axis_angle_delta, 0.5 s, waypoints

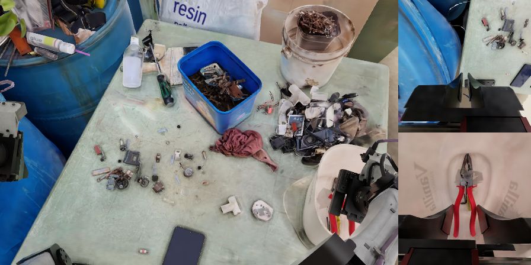R 208 -404 86, 37 1 -93, -20 -98 -9, 60. L 190 327 181, 42 0 -91, 0 -100 0, 13. Camera -25 -88 815, 49 5 -87, 11 -99 0

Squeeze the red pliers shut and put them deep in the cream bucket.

right position: -0.1 -0.1 -0.6; rotation: -0.09 0.78 -0.62 0.7; gripper: 7.5
left position: 0.0 0.0 0.0; gripper: 1.3
